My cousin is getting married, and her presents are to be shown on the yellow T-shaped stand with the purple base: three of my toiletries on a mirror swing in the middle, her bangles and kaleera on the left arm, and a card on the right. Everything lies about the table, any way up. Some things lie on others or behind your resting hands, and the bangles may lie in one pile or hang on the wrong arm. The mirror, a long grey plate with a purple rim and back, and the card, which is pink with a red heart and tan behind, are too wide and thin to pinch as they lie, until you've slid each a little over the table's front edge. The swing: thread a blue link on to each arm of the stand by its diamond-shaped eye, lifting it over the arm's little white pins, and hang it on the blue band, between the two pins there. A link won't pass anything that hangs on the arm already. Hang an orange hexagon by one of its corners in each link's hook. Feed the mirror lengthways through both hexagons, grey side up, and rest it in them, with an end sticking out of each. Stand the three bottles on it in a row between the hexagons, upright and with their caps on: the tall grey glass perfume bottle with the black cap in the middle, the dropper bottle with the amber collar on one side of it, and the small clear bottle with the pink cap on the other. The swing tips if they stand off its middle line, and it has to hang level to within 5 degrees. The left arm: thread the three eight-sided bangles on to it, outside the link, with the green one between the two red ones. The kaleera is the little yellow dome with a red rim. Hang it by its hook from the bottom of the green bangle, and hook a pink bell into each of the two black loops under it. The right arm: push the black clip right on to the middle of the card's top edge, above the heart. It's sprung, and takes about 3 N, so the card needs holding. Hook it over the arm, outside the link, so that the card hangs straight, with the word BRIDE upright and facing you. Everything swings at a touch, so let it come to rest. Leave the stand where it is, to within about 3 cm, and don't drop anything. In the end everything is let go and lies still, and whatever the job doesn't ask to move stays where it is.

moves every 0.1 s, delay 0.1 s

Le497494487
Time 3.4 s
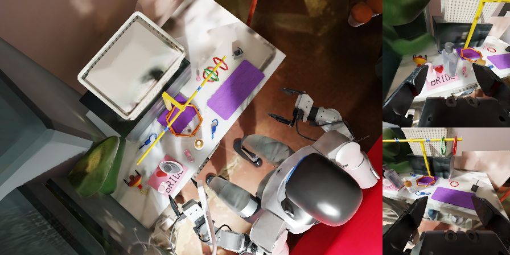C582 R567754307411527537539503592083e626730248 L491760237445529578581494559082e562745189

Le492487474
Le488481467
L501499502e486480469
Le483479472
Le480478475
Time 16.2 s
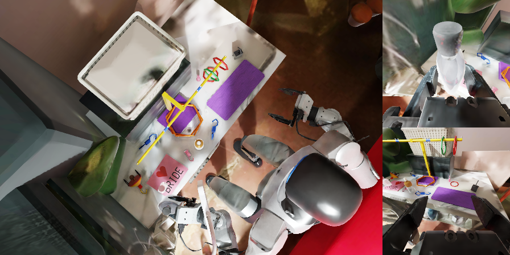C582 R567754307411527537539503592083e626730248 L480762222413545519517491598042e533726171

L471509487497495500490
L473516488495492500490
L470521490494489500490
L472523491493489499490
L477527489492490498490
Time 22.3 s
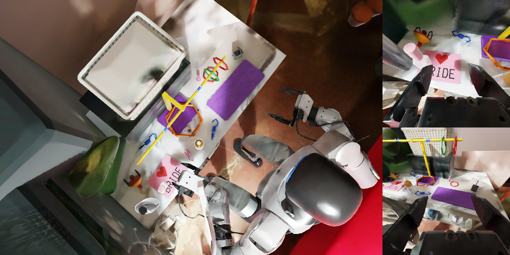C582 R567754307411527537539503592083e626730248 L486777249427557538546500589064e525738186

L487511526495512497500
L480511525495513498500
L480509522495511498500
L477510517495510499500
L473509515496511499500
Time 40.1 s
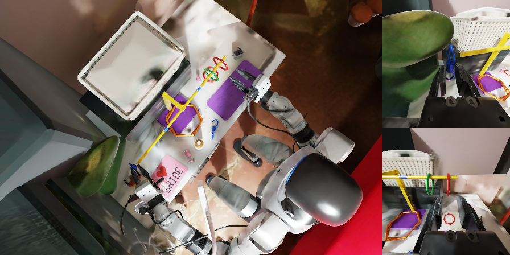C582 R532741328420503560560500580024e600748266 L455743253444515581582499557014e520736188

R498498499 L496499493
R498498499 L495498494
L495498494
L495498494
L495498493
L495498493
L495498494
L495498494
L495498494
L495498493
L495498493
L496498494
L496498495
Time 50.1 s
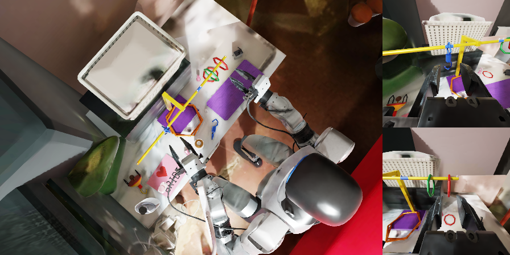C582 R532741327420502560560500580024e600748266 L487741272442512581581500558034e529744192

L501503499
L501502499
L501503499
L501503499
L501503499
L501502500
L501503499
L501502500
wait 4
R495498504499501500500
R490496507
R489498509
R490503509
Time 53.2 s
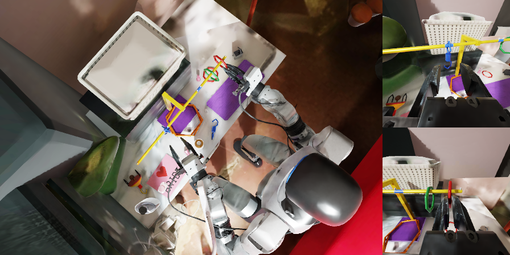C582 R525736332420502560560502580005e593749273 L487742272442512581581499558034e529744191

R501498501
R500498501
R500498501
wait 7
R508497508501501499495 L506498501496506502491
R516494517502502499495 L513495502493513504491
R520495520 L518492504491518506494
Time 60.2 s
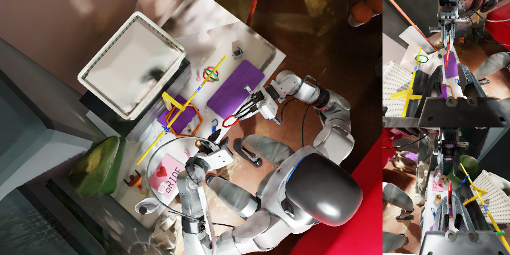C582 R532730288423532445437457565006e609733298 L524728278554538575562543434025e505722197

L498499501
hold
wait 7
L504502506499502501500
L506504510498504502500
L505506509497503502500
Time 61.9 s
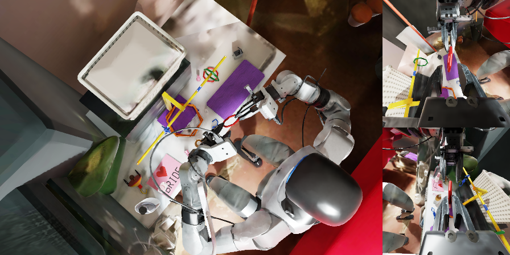C582 R533730288423532445437457565006e609733298 L526729283555540573558544432025e503723203

L505504505
L506504506
L505504505
L503503503499500500476
L502502501499500500476
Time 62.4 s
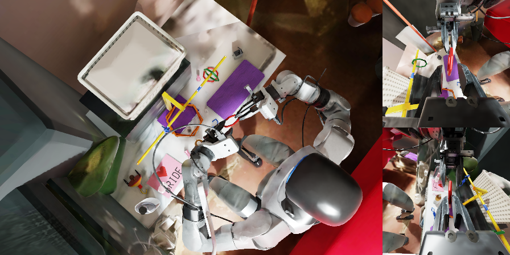C582 R533730288423532445437457565006e609733298 L527731285555540573558544432018e503724205

L501502500499500500490
L501502500500500500495
L501502500500500500495
L501501500500500500495
L502502500
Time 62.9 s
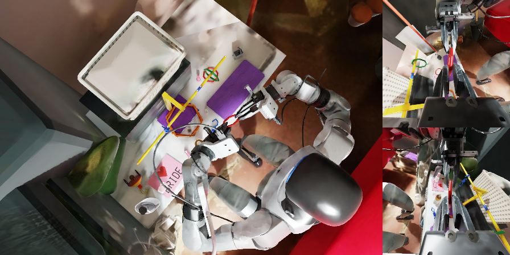C582 R533730288423532445437457565005e609733298 L527731285555541573558544432006e503724205

L501502500
L501501500
L501502500
L502502500
L501501500
L501501500
L501502500
L501501500
L501501500
L501502500
L501502500
L501501500
L501502500
L501502500
L501501500
L501501500
L501502500
L501502500
L501501500
L501501500
L501502500
L501502500
L501501500
L501501500
R500500500500500500520 L501501500
R500500500500500500519 L501502500
R500500500500500500513 L501501500
L502501500
L502501500
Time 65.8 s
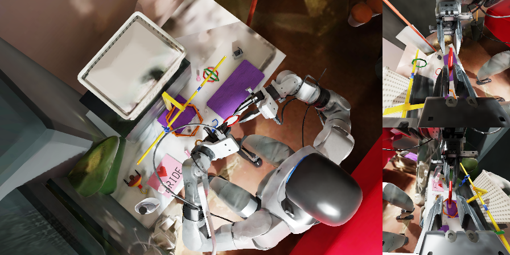C582 R533730288423532445437457565023e609733298 L527731285555541573558544432006e503724205

L502501500
L502501500
R508497506
R516493512
R518491515499502500500
R514492515499504500500
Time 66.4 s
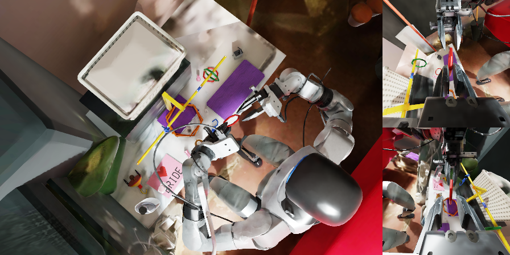C582 R536729289423533445436458564023e611732297 L527731285555541573558544432006e503724205

R509494514497508500500
R506496515496511500500
R502498515494515500500 L493501492500494498496
R499498514494517500500 L486501484500487497496
R497499512494516500500 L481499480501483497496
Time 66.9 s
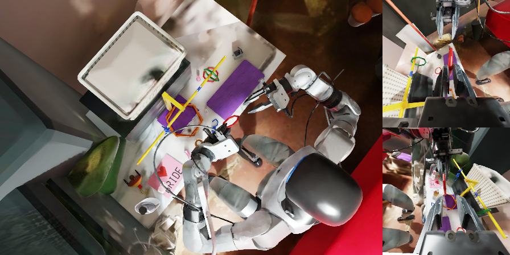C582 R539728295416531456446462575023e616731295 L526733283552541575562543434006e504724203

R497500511494515500500 L483494480503484497496
R496501511494516501500 L483494480503484497496
R495502511494516502500 L482493480503483497496
R493502511494517502500 L482492481503483497496
R493503512495518502500 L482492481504483497496
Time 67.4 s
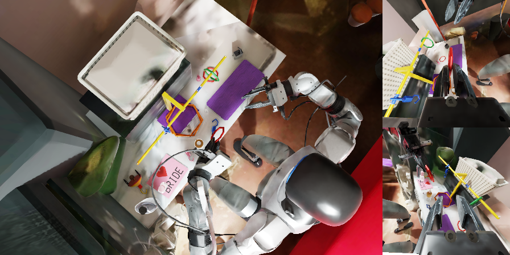C582 R537728300407526474467468589023e618733290 L517734273531539587580539454006e510721187

R492505512494519502500 L481492481504484497496
R491506513494520503500 L480492482505484498496
R490507513494521504500e497508490 L478490484506484498496
R489507513494521504500e495508490 L478491484506484498496e517488483
R489507513494521505500 L476491484506484498496e516491485
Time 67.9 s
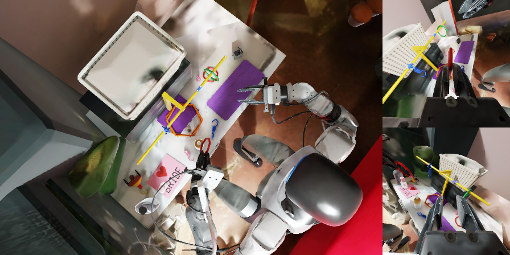C582 R533729306402519501497475597023e616738286 L508734264509535593591535478006e519717176

R489507512493521505500 L476490484506484497496
R490507511495520505500 L474490485507483497496
R490507510495519505500 L473492485507483497496
R491507509496517505500 L473493485507484497496
R492507508496516504500e488508490 L473495485507484496496
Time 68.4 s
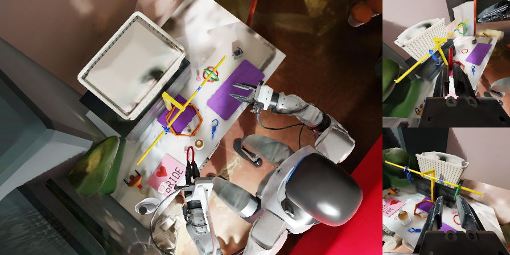C582 R529732312405512530529486595023e610743280 L498732257486527595595531505006e526717170

R493509507497514504500e491506490 L473496485507484495496
R493508505497513505500 L473496485508484495496
R494508504497513506500 L474496484507484495496
R495509504498513506500 L474497484507484495496
R494510504498513507500 L473497483507483494496
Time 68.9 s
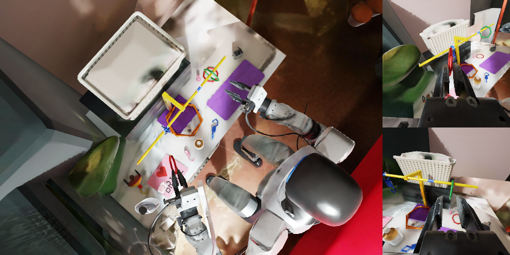C582 R526735316414507551551494586023e605746274 L486729250464517592592523532006e531721169

R494512505498514508500 L471499482507482494496
R496508501498509505500 L469499483508482494496
R497503498500503502500 L468500484508481494496
R498499496 L470504489508482494496e494507506
R498500496 L473508492507483495496
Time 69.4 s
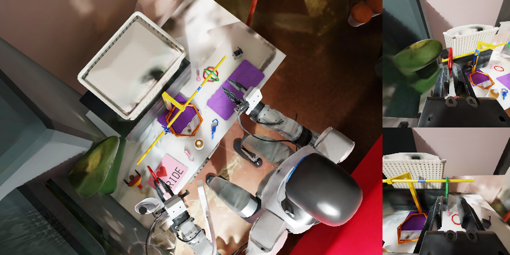C582 R526739318422503563563500578023e602748269 L473728243441509580580511558006e531725171

R498499495 L476511498506486496496
R498499495 L478512503506488497496
R498500495 L487511503502493498496
R498500495 L490512503500495500496
R498499496 L492510504500495501496
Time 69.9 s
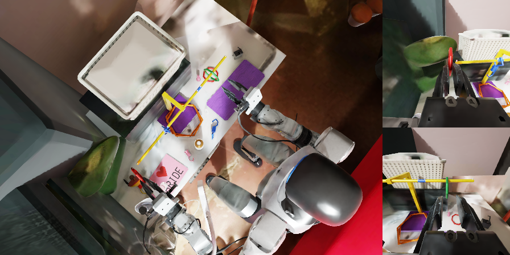C582 R526739318423503563563500577023e602748269 L463731244427505569569501573006e528731176

R498499496 L491508506501495501496
R497500495 L493508505501496501496
R497500495 L494507504
R497499495 L495506504500497501496
R498499496 L495505504
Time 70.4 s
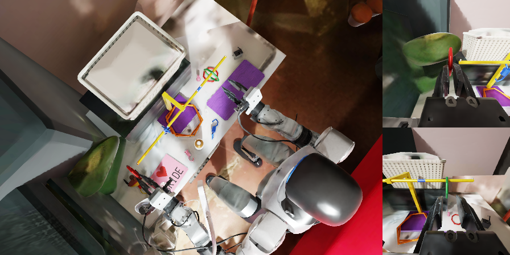C582 R526739318423503563563500577023e602748269 L460734246423503564564499577006e526735181

R498499496 L495505504501497501496
R497499495 L496504503
R497499495 L498502501
R497499495
R497499495
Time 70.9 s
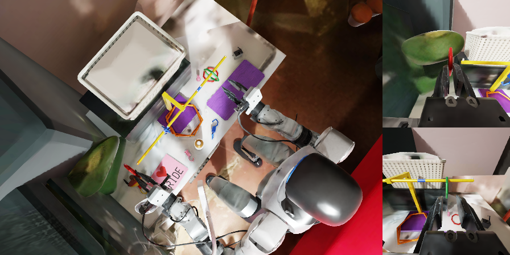C582 R526739318423503563563500577023e602748269 L458736247421502561561498579006e525737183

R497499495 L501499501
R498499495 L501499501
R498499496
R498499496
R497499495
R497499495
R497499495
R497499495
R498499495
R498499496
R498499497
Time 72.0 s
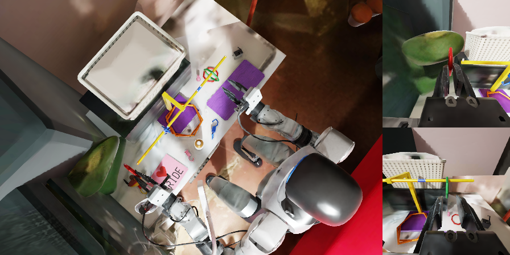C582 R526739318423503563563500577023e602748269 L458736247421502561561499579006e525737183

R499499497
R499499497
R499499497
R499499497
R499499497
R499498498
R499498499
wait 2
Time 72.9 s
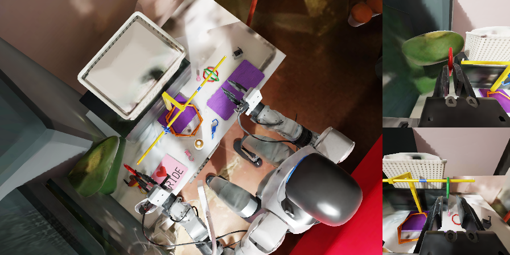C582 R525739318422502563563500578023e602748269 L458736247421502561561499579006e525737184

hold
L505499506501498499496
L510499511502497499496
L515501518502497499496
L517503520
L519503523
L520503525
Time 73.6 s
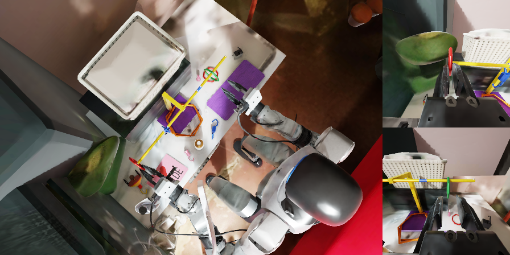C582 R525739318422502563563500578023e602748269 L463735253419500558558496581006e526740187

L521504526
L521504526
L521505526
L521504526
L518506521
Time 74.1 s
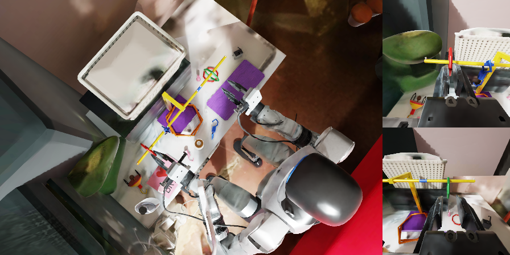C582 R525739318422502563563500578023e602748269 L471736264419500558558496581006e525743194

L514508516
L508511509
L504514505
L503510503500500499515
L503506503500501499515
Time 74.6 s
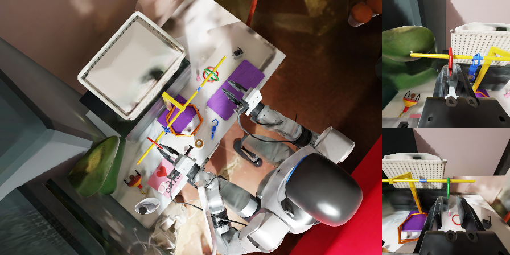C582 R525739318422502563563500578023e602748269 L474739268418501558558498582007e527746197

L503502503500501499511
L503502503
L503502503
L503502503
L503502503
L509502498
L514502494
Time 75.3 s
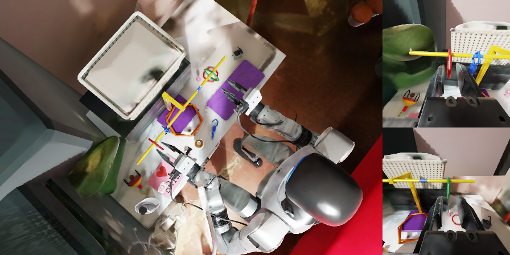C582 R525739318422502563563500578023e602748269 L475740268418501558558497582019e527746197

L517501493
L512499498
L510498499
L510499498
L511500497
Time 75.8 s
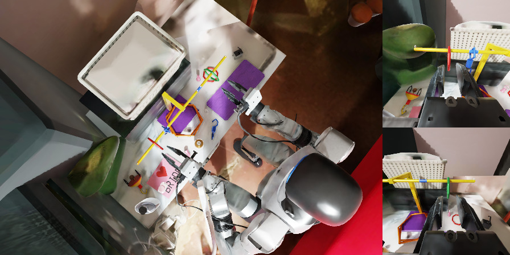C582 R525739318422502563563500578023e602748269 L479740265418502558558497582019e530746194

L510500497
L510501497
L510501497
L508500499
L506500501
